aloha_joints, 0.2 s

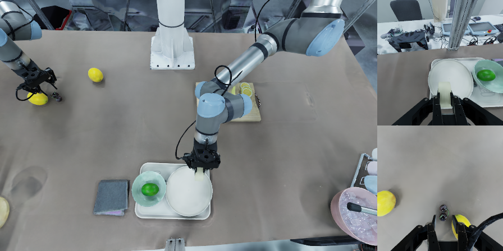R joints 46 -112 113 -56 120 6, 323 -587 82, 1 0 -100, 73 -68 1, 47. L joints -43 -146 -59 -121 -95 -56, 743 91 110, 49 -6 -87, -12 -99 0, 26. Camera 857 2 808, -41 8 -91, 6 100 6
[-0.756, -2.549, -1.031, -2.106, -1.654, -0.969, 0.30, 0.810, -1.954, 1.966, -0.981, 2.095, 0.107, 0.53]

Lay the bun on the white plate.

[-0.754, -2.657, -0.743, -2.287, -1.651, -0.972, 0.31, 0.810, -1.954, 1.966, -0.981, 2.095, 0.107, 0.53]
